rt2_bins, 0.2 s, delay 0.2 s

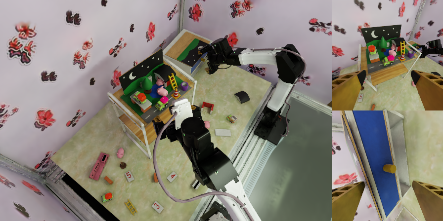R 463 -380 131, 73 -15 -67, -65 16 -74, 93. L 308 154 427, 80 -49 -34, -52 -85 1, 93. Camera 119 448 1024, 31 -42 -86, -81 -59 0

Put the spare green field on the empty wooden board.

0 129 128 128 129 128 128 0 128 128 128 128 128 128 0
